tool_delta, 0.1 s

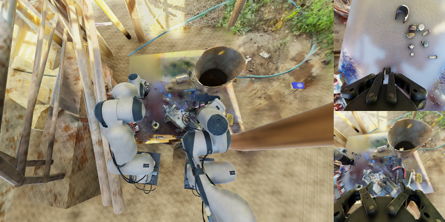R 167 727 267, 5 87 49, 100 -1 -8, 89. L -276 1110 536, 0 100 0, 91 0 41, 14. Camera 1125, -4 94 34, 100 4 0

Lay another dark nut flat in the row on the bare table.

L503502502499500499486
